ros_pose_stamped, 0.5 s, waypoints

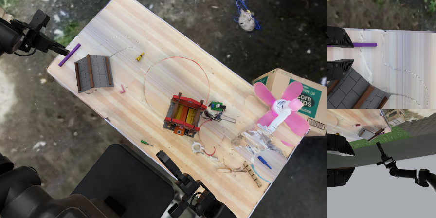R 303 -28 206, 17 98 11, 16 -14 98, 26. L 396 649 94, 27 -3 -96, -4 -100 2, 26. Camera 342 -12 985, 14 11 -98, 62 -78 0
right_pose: {position: {x: 0.3035, y: -0.0281, z: 0.2058}, orientation: {x: -0.118, y: -0.656, z: -0.745, w: 0.002}}
right_gripper: {position: 0.0261}
left_pose: {position: {x: 0.3956, y: 0.6493, z: 0.0944}, orientation: {x: 0.990, y: -0.017, z: 0.139, w: 0.014}}
left_gripper: {position: 0.0259}

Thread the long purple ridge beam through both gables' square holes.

right_pose: {position: {x: 0.3035, y: -0.0283, z: 0.2057}, orientation: {x: -0.117, y: -0.657, z: -0.745, w: 0.002}}
left_pose: {position: {x: 0.3964, y: 0.6757, z: 0.0792}, orientation: {x: 0.991, y: -0.005, z: 0.134, w: 0.006}}
left_gripper: {position: 0.0257}
